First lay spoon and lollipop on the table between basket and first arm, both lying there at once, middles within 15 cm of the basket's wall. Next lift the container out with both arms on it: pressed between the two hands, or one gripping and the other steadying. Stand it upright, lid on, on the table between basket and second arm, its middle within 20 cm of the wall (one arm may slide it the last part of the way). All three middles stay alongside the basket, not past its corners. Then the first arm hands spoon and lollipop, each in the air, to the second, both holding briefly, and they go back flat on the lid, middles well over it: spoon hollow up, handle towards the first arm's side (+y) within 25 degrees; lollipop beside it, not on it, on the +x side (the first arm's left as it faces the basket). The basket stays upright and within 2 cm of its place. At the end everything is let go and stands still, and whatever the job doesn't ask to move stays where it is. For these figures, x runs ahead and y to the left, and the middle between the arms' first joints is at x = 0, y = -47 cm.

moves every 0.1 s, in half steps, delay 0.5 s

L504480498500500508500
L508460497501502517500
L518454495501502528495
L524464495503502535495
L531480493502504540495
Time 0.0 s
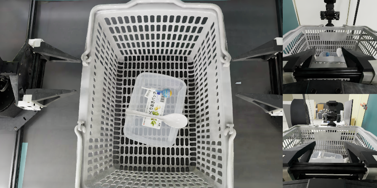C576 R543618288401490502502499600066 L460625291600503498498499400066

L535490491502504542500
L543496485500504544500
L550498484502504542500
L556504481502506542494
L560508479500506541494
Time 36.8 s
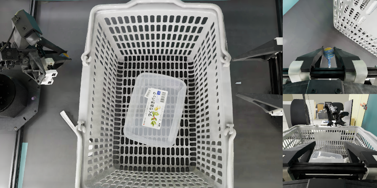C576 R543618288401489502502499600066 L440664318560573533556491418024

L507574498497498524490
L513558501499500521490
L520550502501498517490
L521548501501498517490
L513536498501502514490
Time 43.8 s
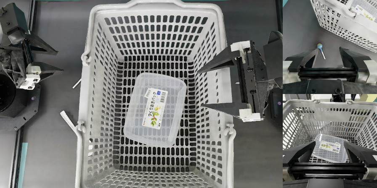C576 R524625283409541497497499600066 L442643307561578515538488408054

R477500484504502484500 L536464484499514513500
R472508480505504480500 L549462482499516516500
R467510477508504477500 L561454478501518517500
R478500482505502486500 L545470484500514511500
R477506484507502487500 L553486486500512508505
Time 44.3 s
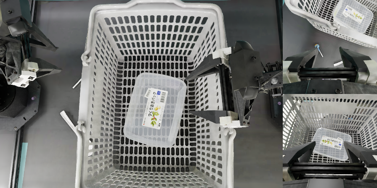C576 R518628280417556499497497600066 L446630303555583508530490405054

R472514480508504483500 L569492490500512506505
R466524474510506480500 L584494488499516507500
R478510480508502488500 L558496491500512506500
R478512480508504488500 L558512493500510506500
R472518477511504485500 L569520493499510504500
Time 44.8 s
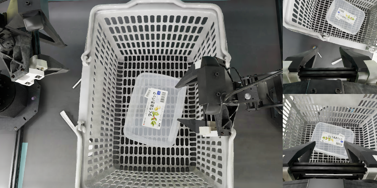C576 R512633277427569504499494600066 L455622301549587504522492403056

R468530473513506480500 L586528492497510503500
R478512480508504488500 L562520495499508501500
R481516480508504488500 L558526496497508503500
R475520480511506485500 L564536496497508503500
R471532473515506481500 L575546498496508504500
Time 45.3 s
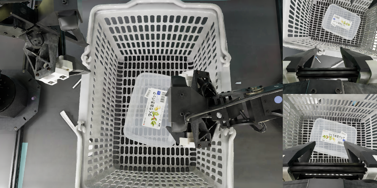C576 R506641273439579512502486599066 L469622299546589499515492401059

R482516478509502490500 L554532501497506503500
R484514479509504490500 L550538505495506506500
R481516482509506487500 L554546506493508507500
R476528478512506481500 L563556509490508507500
R485510484508504488500 L546540507493506505500
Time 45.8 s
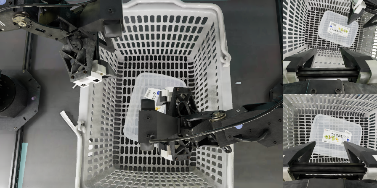C576 R500651269454586521503477597066 L483628298544590495510489401059

R488516486508504491500 L540542507492504506505
R488526486507504490500 L544550508490506507505
R487540485508504488500 L550566511488508510500
R491518489505502494500 L534544507492506506500
R497494492 L530546509490504507500
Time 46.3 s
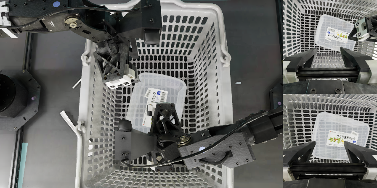C576 R497661265468590530503469595066 L494638298539591488505485401059

R495474493 L534556507488506508500
R494470497499500507500 L536564511486508509500
R497472497499500507500 L526548510489506506500
R498472496499500507500 L519538506492504503500
R497472497499500507500 L513534504493504502500
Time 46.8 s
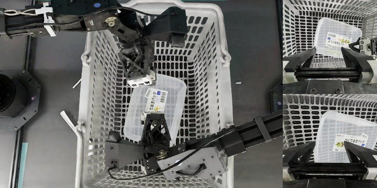C576 R495671264477591535501465593066 L502648300533592480503478402063

R497472497499500507500 L513534504494502503500
R499472499 L513528504494502500500
R498474496 L509520505
R497472497497500506500 L507516504497502500500
R497472497497500506500 L507514504
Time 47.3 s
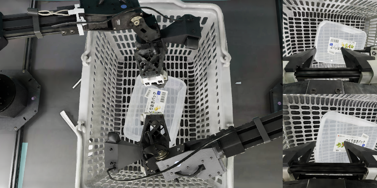C576 R495671264477591535501465593066 L507660301526592472500471404063

R497472497497500506500 L506512503497502500500
R498474496499500507500 L507512504496502499500
R499474499499500507500 L506512503
R500474497 L504504504
R497472497 L504498504
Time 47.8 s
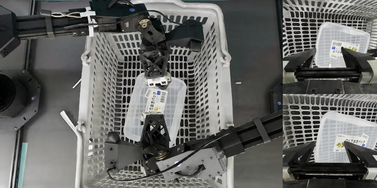C576 R495671263477591535501465594066 L508666301524592470500469405063

R500472497 L503498503
R499472499 L503496503
R501476499 L500498503
R500472497 L503494503
R500472497 L500498503
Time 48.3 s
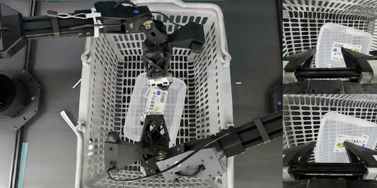C576 R494671263477591535502465594066 L509668301524592468500467406063

R500472497 L503494503
R500474497 L503494503
R500474497 L501494501
R500474497 L500496503
R500474500 L501494501
R500474497 L501496501
R500474497 L501494501
R500474500 L501496501
R500474497 L500496503
R499472499 L502496504
R500472497 L501494501
R500474497 L501494501
R500474500 L500496503
R499472499 L502496504
R500472497 L501496501
R500474497 L501496501
R500476497 L500494503
R500472500 L502494504
R495470493499500507500 L499506507
R490470488499498507500 L498516514
R490482488499498507500 L498530511
R493498490499498507500 L493538507
R496512502 L496542496
R499518510 L495538487
R501516514 L495532485
R504506520 L492522479
R507498522 L492512473
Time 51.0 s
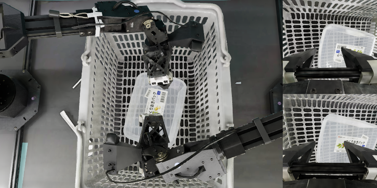C576 R493670262475591534502465594066 L510672303525591468499467405063

R504492522 L492504476
R504486522 L490502475
R505482521 L490500475
R504478520 L492496479
R504474520 L491498478
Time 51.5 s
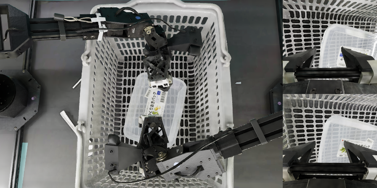C576 R493675263474591533501466594066 L510677302525591468500467405063

R504476520 L489498474
R504476520 L489498476
R502476521 L490496475
R502476521 L489498476
R502476521 L489496476
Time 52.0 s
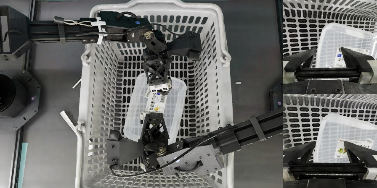C576 R494677265474591534501465594066 L509678300525591468501467406063

R499476518 L489498476
R499478518 L489500476
R499478518 L490498475
R499478518 L490498475
R498478520 L491496478
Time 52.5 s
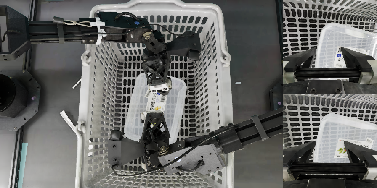C576 R494676265474591533500466594066 L509678300526591469502467406064

R498478520 L489498476
R497482519 L490500475
R497482519 L489500474497506503500
R497484519 L489498474
R496482516 L490498475
R498486517 L490500475
R497486519 L492498476
R498482517 L489498474
R498484517 L490498475
R496484516 L489498476
R497484519 L490498475
R496484516 L490498475
R495484517 L490500475
R498484517 L492496476
R496484516 L490498475
R498484517 L490498475
R496468516 L490484475
R498454517 L490468475
R501434517 L490448475
R498420514 L495428473500506497500
R499410513500500506500 L495414473
R502404513 L495404473498504496500
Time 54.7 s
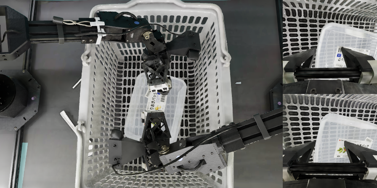C576 R495675265474591533500466594067 L509678301526591469502467406064

R503392511506498505500 L493398472
R506386511513498507500 L493392475498504496500
R509380508523498510500 L492386471498504496500
R509374505529496513500 L492384471500504494500
R510372501534494513494 L492380471497502489500
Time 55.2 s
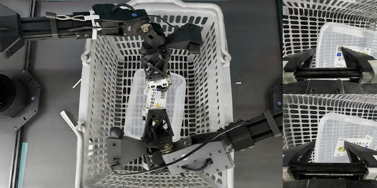C576 R496663266474591533499466594067 L508667301524592469504467406065

R510372501536494514494 L492378471494500486500
R511374502536494514493 L492378471492500482500
R510374504535494516500 L492380473491498481500
R512380505535494516495 L493380472489496476500
R513384504533494514500 L492384471488496475500
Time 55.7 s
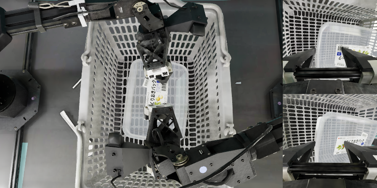C576 R498642265470584545497452587065 L507647302526592470507467406065

R513394504534494513495 L492392471488494475500
R512402505534496513500 L492398471489494476500
R509414505535496516495 L494410468489496476500
R507424507535496516500 L493416466491498478500
R506440505534496513495 L494430465491500481500
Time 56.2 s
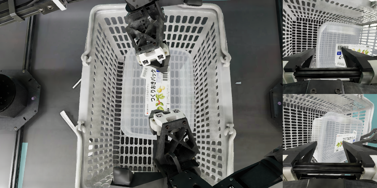C576 R500620263461568562494431572057 L506627302538587468509462408065

R506450505534496513500 L496442466492502485500
R505468507536496511495 L496458466494504489500
R505474507536496511500 L496466466495506490500
R503480506534496510495 L496472466497506492500
R502482507536496511500 L496476466495508493500
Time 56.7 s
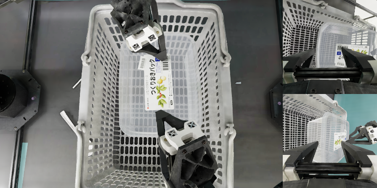C576 R502606261452548573495415552051 L506613302551580468511457411065

R502482507536496511495 L496476463495508493500
R502484507534496510500 L494478465497508494500
R502482510522498509460 L496480463496508496500
R505482513510500507460 L496478463497508494500
R505482515503502508473 L496478463497508494500
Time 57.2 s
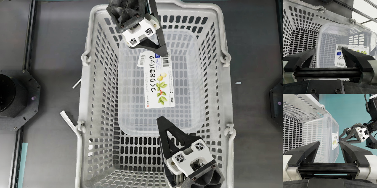C576 R503604259446526580496404528044 L506611303554578468512456411065

R505484515502504507492 L496478461497508494500
R503486514500504506493 L496478461495508493500
R502486515500504506493 L497480462497508494500
R502486515500504506493 L494480462496508496500
R502486515500504506493 L494480462496508496500
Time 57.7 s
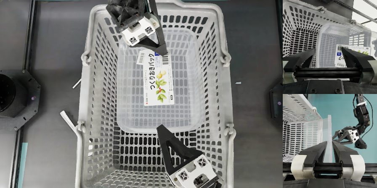C576 R503603258442513580497401514009 L506610303554578468512456411065

R502486515500504506493 L497480462497508494500
R502486515500504506493 L496480461497510494500
R502484515500504506493 L496480461497508494500
R502484515500504506493 L496478461496508496500
R502486515500504506493 L496478463497508494500
R502486515500504506493 L496480461497510494500
R502486515499504504493 L494478462497508494500
R502486515500504506493 L497480462496508496500
R502488515499504504493 L497482462496508496500
R502486515500504506493 L497480462497508494500
R527490512500502503493 L515480460497502486500
R550492508500500500493 L536480457498496479500
R572492501499498501493 L555480452498492476500
R582496497499498504493 L564484445499494477500
R565496497 L550492448499498483500
R565500500497500503493 L556494451499498486500
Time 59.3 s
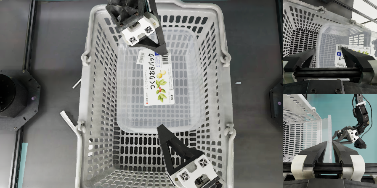C576 R503603259442512580498401513009 L507610304556577469512456411065

R572500498 L565494451501498484500
R576500497497500503493 L566492452499498483500
R579500494500498503493 L570490448499498483500
R583502492 L573486450499496483500
R582500491500498503493 L573488447502496483500
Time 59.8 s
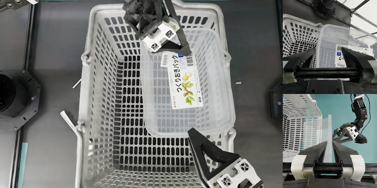C576 R517603257439512578497401512009 L518609302569569477515455412065

R583502490 L573486450503496481500
R583504490500498503493 L574488449503496481500
R582504488500496503493 L570486450502498483500
R582504488 L570486450503496481500
R583504487501496501493 L572482452502494480500
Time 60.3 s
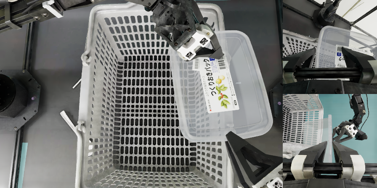C576 R534603255437512577497401513009 L534609300577562484518454413065

R570504489 L560484452503496481500
R570504489502496504493 L559482451505496480500
R574506487502494504493 L560480455505492477500
R555504488 L520480478505498483500
R529502489 L477480501505504491500
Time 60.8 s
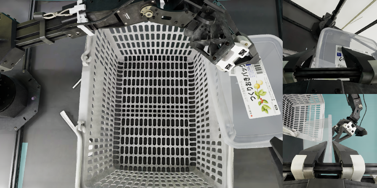C576 R551603253435513575497401514009 L550610298584554493521454414065

R510502495 L454478520504506496500
R504506498506492497493 L430462528507508498500
R503512500507484493493 L416464529511510502500
R501516499509478490493 L406466522514512505500
R502512491508480491493 L430470511510508501500
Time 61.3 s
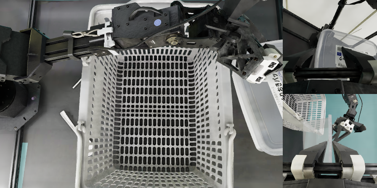C576 R563604251433513573496401514009 L558612296589546498522455414065

R511522491511490491493 L429478503509510502500
R521534492514500488493 L421484500512512505500
R528542493516504485493 L408484502514514505500
R522534491514502491493 L429484503509510502500
R522548482508506494493 L429490503509510502500
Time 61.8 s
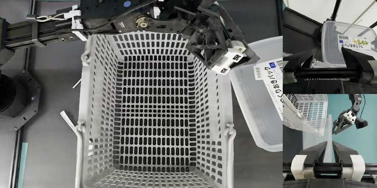C576 R563606253428515568490401511009 L544609300587550494517461409064

R523566475503512497493 L422496499509512505500
R526580472503514497493 L409496495512514505500
R520558478504510498493 L431494499507510504500
R520560481503508500493 L432498497507510504500
R520570481500510503493 L423506495507512504500
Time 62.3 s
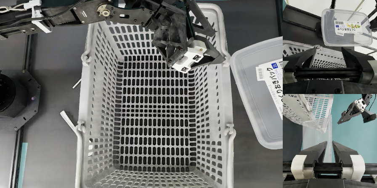C576 R567613254432518571481402506009 L530608299584554490510468406064

R523582478497512503493 L412508492510514504500
R518562481500506503493 L435506494506510503500
R516562485502506504493 L435506494506510503500
R515570484502508507493 L427514490506512503500
R516582482499510507493 L415514489509514502500
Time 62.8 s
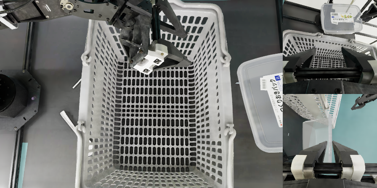C576 R570626252440521578481402512009 L514609298580558486502475403064

R512562487502508504493 L437510491506510503500
R505562488503506506493 L437514491506510503500
R501568490505508510493 L432520489506510503500
R498580490505510510493 L417520486507512501500
R500562492505506507493 L440518491504510501500
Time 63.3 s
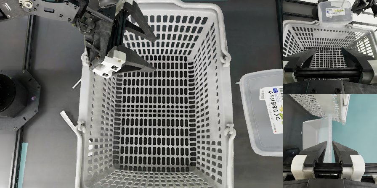C576 R573641249447523581486403518009 L498609296578560482492481402064

R493560493505504507493 L442522490504510501495
R490564493506504508493 L434530486504512504495
R484574494507506510493 L421532482506514503500
R490554493506502508493 L443524488504510501500
R491544495505500507493 L444532487503510503500
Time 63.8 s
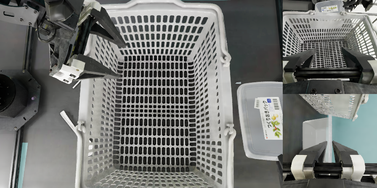C576 R572655247451521585492402520009 L484610293577561479484486402064

R493542493503500506493 L438542484504512504500
R488548495505500507493 L427548482506514503500
R491534495503500506493 L449538488503510503500
R496530496 L454546485503510506495
R497530494 L450558484505512507495
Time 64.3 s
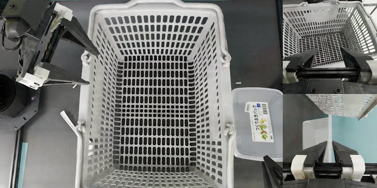C576 R569667246453518586497402519009 L470613290575561475476490403060

R497534497 L440564480506516505500
R498526496 L457552488503512506500
R501522499 L464560489502510507500
R503520497 L463574487503512508500
R501522499 L458586483505516510500
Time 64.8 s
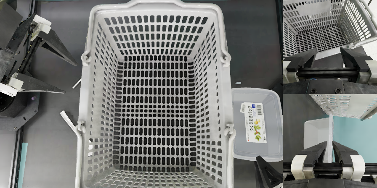C576 R567673246453515587499401517009 L456619286573562472467496406056

R503518497 L471566487502512510500
R503514497 L475568488502512510495
R503510497 L474582487503514511495
R504508498 L470592486502516513500
R504508498 L480572490500510511500
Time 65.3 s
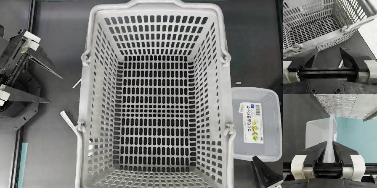C576 R567677246453515587499401517009 L446630283570564468457501410055

R504508498 L484574491500512511500
R504508498 L484582488500514511500
R504506498 L482596487501518514500
R504506498 L485576489499512513500
R504506498500498503524 L488578492499512513500
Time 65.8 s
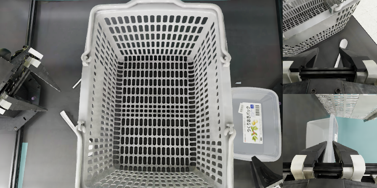C576 R567678246453515587499401517009 L440643281563569464448503414051

R503506497500498503524 L488586489499514513500
R504504498501500501518 L485598489499516516500
R504500498 L487576491499510513500
L483576489501512514500
L480584487502514515500
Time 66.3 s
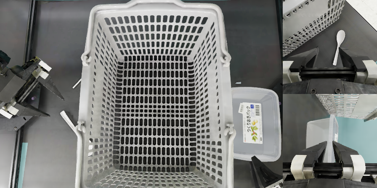C576 R567679246453516587500402518014 L437656279557572460438505421051

L475594485501518517500
L478576488499514516500
L480564490499508513500
L478560491499506513500
L478556491500506511500
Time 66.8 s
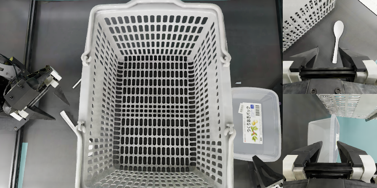C576 R567679246453516587500402518032 L435671278549577458430505429051

L477550490498504511500
L477542490498504511500
L477538490496504510500
L478534491498504509500
L478532491498502509500
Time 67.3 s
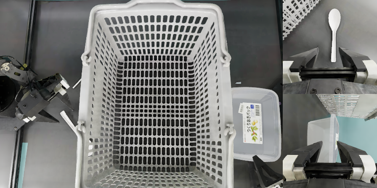C576 R567679246453515587501401517032 L434683278542580457424504435051

L478532491496502510500
L477532490498502511500
L478526491496502510500
L480520490498502509500
L481516491496502507500
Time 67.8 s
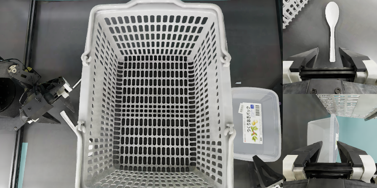C576 R567679246453515587501401517032 L433688277540581457423504437051

L481514488496502507500
L480514490495500509500
L480514490495500509500
L480514490496502507500
L481514491496500507500
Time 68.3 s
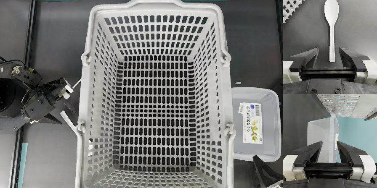C576 R567679246453515587501401517032 L433690278539582457422504437051

L480514490498502509500
L478516491496502510500
L481514491498502509500
L481512491496500507500
L481514491496500507500
L481514491496500507500
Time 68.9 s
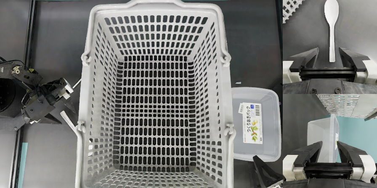C576 R567679246453515587501401517032 L433690277539581457422504437051

L483512492496500507500
L480514492496502507500
L480514492496502507500
L481514491496502507500
L481514491496500510500
L481514494495500509500
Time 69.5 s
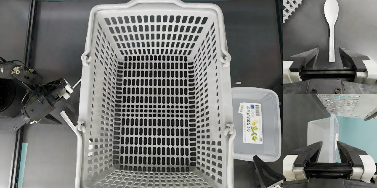C576 R567679246453515587501401517032 L432690277539582457422504437051

L483514492496500507500
L484512494496500507500
L483512492496500507500
L483512492496500507500
L483512492496500507500
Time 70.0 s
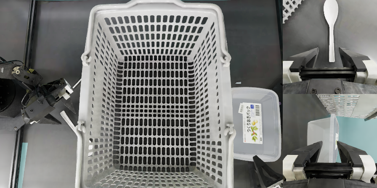C576 R567679246453515587501401517032 L432690277538582457422504438051

L483514492498500509500
L478518491496500510500
L477524490496500510500
L477522490495500509500
L475524488495500509500
L474526487495500512500
L475524488495500512500
L477524490496500510500
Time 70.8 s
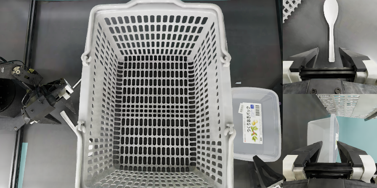C576 R567679246453515587501401517032 L432691277538582457422503437051

L478526488495500509500
L478526488495500509495
L477524490495500509495
L478520491496500510500
L477520490496500510500
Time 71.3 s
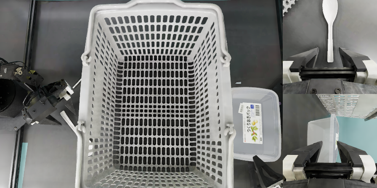C576 R567679246453515587501401517032 L431693277537582456423501437051

L478520491496500507500
L480520490496502507500
L478520491496502507500
L500500500500500500500
L500500500
